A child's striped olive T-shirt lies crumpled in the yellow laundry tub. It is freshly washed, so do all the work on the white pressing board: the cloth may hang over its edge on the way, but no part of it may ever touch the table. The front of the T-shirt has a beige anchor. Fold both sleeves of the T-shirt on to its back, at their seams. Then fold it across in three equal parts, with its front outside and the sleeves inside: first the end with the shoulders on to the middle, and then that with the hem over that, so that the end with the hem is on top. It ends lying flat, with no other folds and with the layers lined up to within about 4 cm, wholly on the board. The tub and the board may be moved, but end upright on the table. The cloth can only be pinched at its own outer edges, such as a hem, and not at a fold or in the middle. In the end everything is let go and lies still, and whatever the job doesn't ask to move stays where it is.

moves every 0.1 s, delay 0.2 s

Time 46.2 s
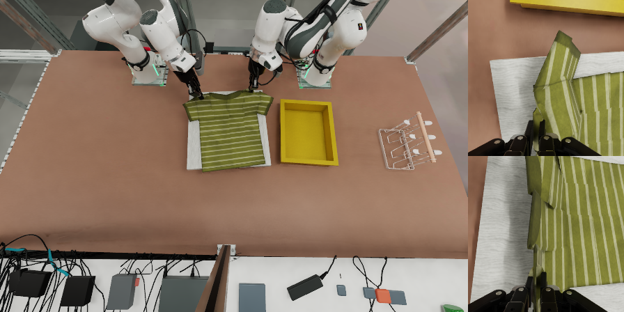C571 R461689390534592482506478403012e368565465 L519687399489599492500492400010e621566451

R498508511497502502490 L497519525e493501496
R499502502 L498512515e497501495
R499497497498501499532 L499507509499500501533
R500496495499501499532 L499503506500500502533
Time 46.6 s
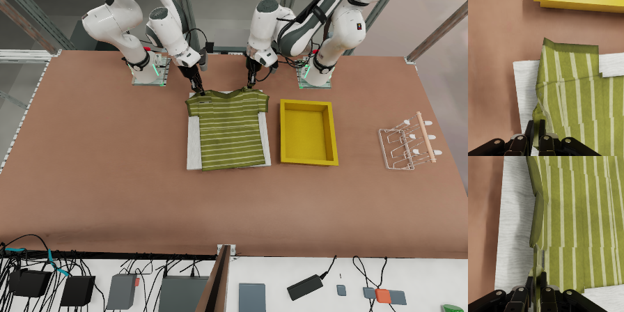C571 R460695399530593479506476403012e369565468 L518693409492599492499492400010e619566451

R500495495499500499532 L499502506500500502533
R500496496499500499520 L499502506500500502523
R500496496499500499506 L500502506500500502511
R500497497 L501502506
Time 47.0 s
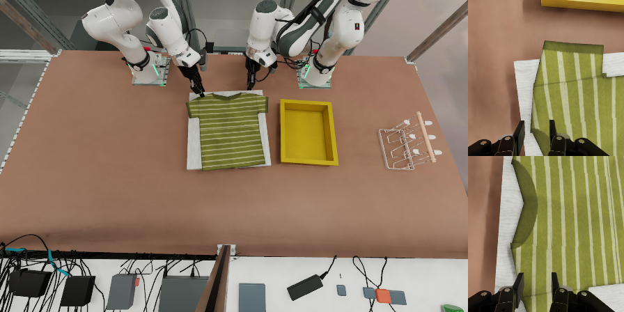C571 R460695399530593478506476403041e370565468 L518694409492599492499491400038e618566451

R500498498 L502501504
L502499502
L502498501
L501497500
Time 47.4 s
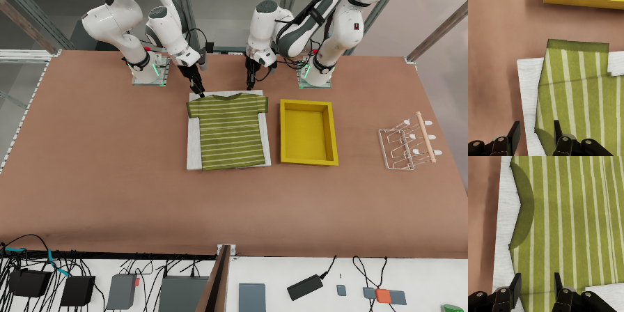C571 R460694398531592477505475403044e369565469 L518695410491599491499491400043e618566451

L501497501
L501498501
R500496503 L501494503
R499491504 L502490504500501500500
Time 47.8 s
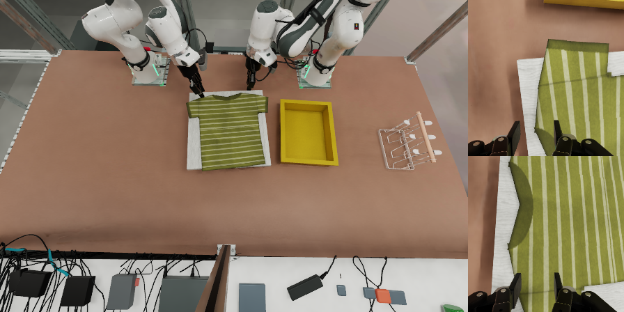C571 R460694398531592477505475403044e369565469 L518694410491599491499491400043e619566450

R495484504502505501500 L506483502499508499500
R490479504504511502500 L511479501499514498500
R482478499508522502500 L520479494499527497500
R476478491511530503500 L528481486498538497500
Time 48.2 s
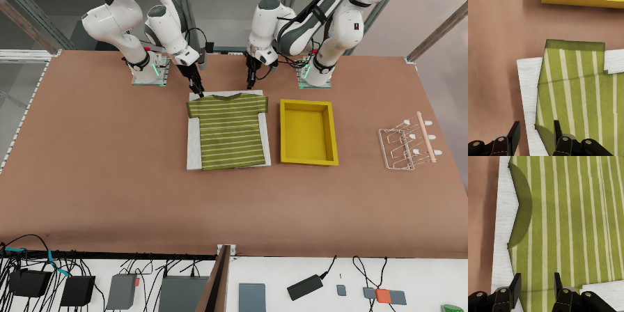C571 R460692398530593477504475403044e368565471 L518692411490599491496490401043e622566450

R470484482514538504500 L536487476498548497500
R468489477516542504500 L541492472497554497500
R468494475517545503500 L543495472497557497500
R469498475517546502500 L542497474496559498500
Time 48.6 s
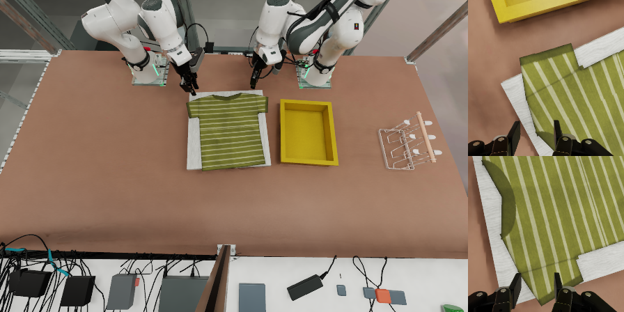C571 R451687395521596480476485404044e364566478 L525687405489599491460487409043e632566448

R470500477518546499500 L540497476496560499500
R471501479518546497500 L539498478496560500500
R473502481518545494505 L537497480497558500500
R475502481518543493505 L536497481497556501500
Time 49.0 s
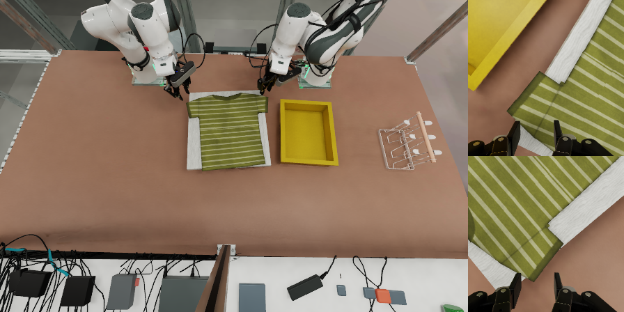C571 R439686387512598488436499423044e367566479 L538687395487599493416485448043e645569444

R481502484516537493500 L529496484497548501500
R487502486514532494500 L524496486497541501500
R497503492511521495500 L514496493498527500500
R505503496508513497500 L507496497499516500500
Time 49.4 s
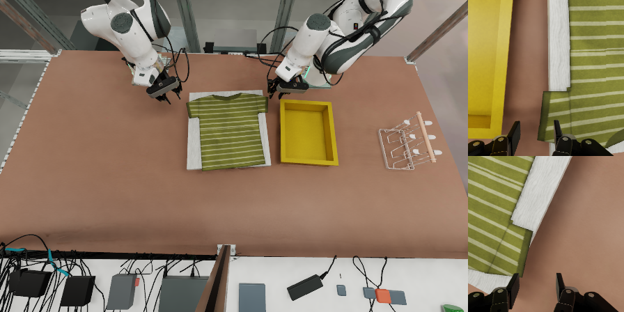C571 R428686381514599496411511456049e368566478 L549687388483599497401483499043e658574440

R510503498506507498500 L502496499499508499500
R512503499505504498500 L501497499499505498500
R512503499505503498500 L501498497499504498500
R511503499505502498500 L502497497499503498500
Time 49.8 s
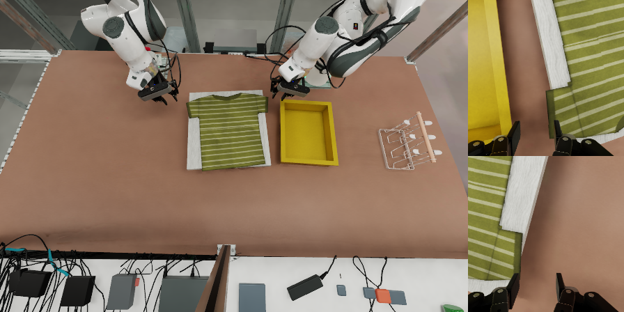C571 R426686380516599497406514468049e368566477 L552687388481598500403481515043e663577438

R510503498504502499500 L502497495
R507503498503501499500 L501497495
R504502499 L501497495
L500497496
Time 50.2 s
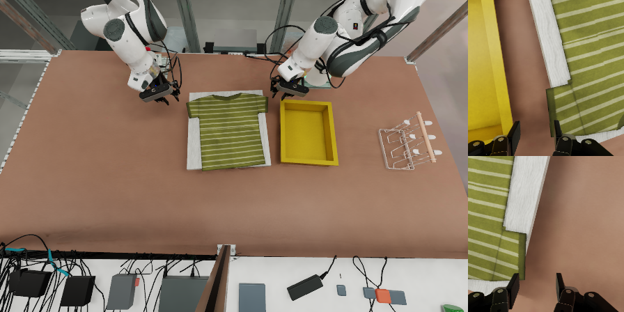C571 R428686380517598500406517471049e368566474 L552687388482598500403482518043e663577438

L500499498
R498498501
R498498501
R498498501 L501502499
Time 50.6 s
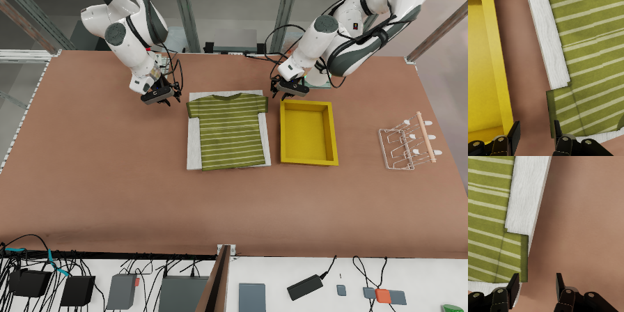C571 R429687380518598502406518472049e369565472 L552686387482598499403483519043e663577438

R498498501 L501502499
R498498501 L501502499
R498498501 L501502499
R498498501 L501502499
R498498501
R498499501
R498500502
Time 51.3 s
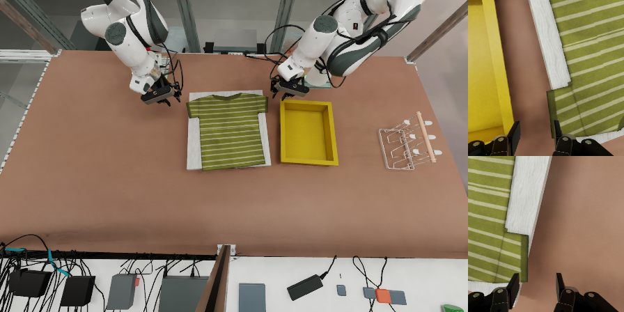C571 R429687380518598502406518471049e369565472 L552686387483599499403483519043e663577438

R498501502
R498501502
R498501501 L498499501
L498499501
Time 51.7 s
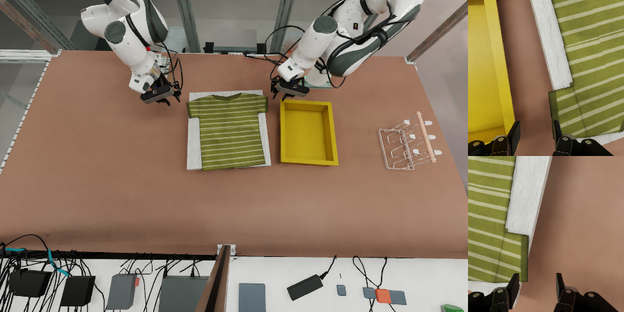C571 R429686380518598501406517471049e369565473 L552686387483599499403484518043e662577438

hold
hold
hold
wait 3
L496506503500499497500
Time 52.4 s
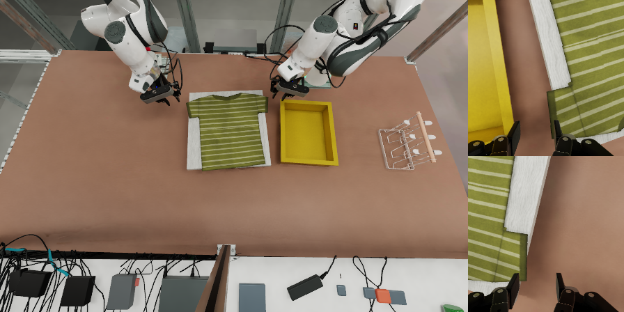C571 R428687380518598501406517471049e369566473 L552686387483599499403483518043e661576438

L492512505501497495500
L484525509501495491500
L476536512501493487500
L473544511500492485500
L474547507499492485500
L482541499497494488500
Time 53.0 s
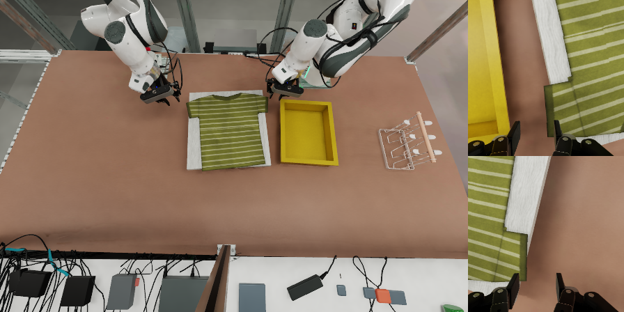C571 R428687380518598501406517471049e369566473 L548692392488599503402488514043e652573437

L490534493496496491500
L496524491497498495500
L499517493498499497500
L501509496
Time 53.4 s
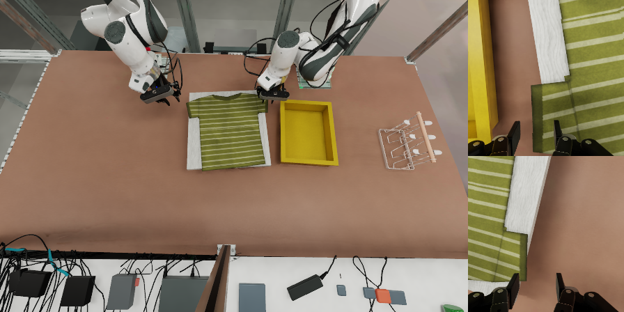C571 R428687380518598501406517471049e369566473 L543704394499600501400499508043e629568438

L500504499
hold
L499500502
L499500503
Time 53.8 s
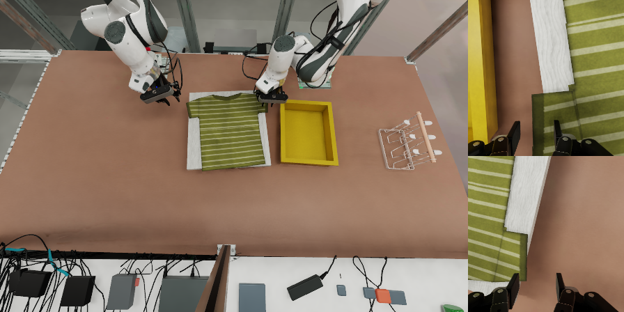C571 R428687380518598501406517471049e369566473 L543707392501600499400501507043e622567440

L499500503
L499500503502501501460
L499500503501501501460
L499499503501500501460
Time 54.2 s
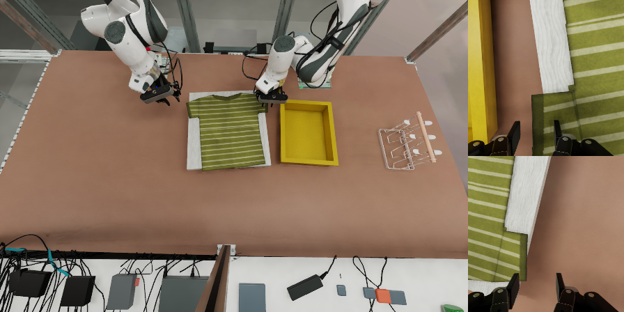C571 R428686380518598501406517471049e369566473 L543708392501600499400501507043e622567440

L501500503501500500471
L502500503501500500487
L502500503501500500488
L501500504501500500488
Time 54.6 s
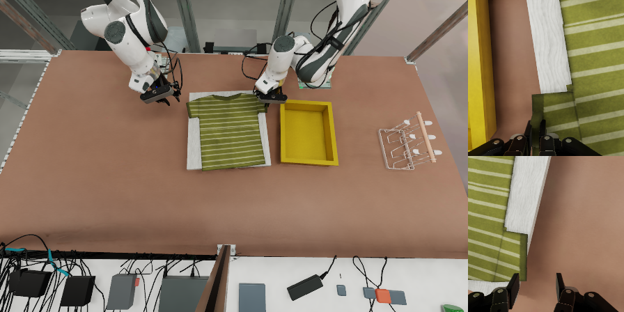C571 R428686380518598501406517471049e369566473 L542707391500600499400500508012e622568440

L501500504501500500488
L501500503
L501500503
hold
hold
